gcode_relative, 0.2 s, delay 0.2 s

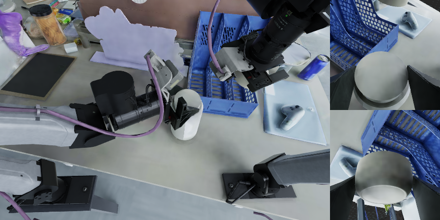R 242 -252 252, 22 6 -97, 89 39 23, 83. L 185 -79 209, 43 -90 -4, -90 -43 0, 75. Camera -85 -5 555, 56 -3 -83, -3 -100 2

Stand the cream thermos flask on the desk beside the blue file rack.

T1 G91 G1 X0.0 Y0.0 Z0.0 A0.0 B0.0 C0.0 S42.1
T2 G91 G1 X0.3 Y-1.4 Z-6.5 A0.8 B0.5 C-0.2 S33.2
